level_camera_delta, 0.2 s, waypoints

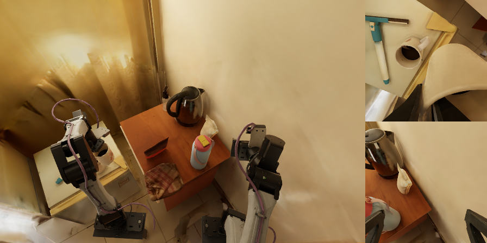R 258 691 356, 1 57 82, 100 2 -3, 90. L -415 934 430, -5 100 1, 90 5 -44, 9. Camera 1000, 2 84 54, 100 -2 0

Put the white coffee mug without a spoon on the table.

R500500500 L523472517504495502491
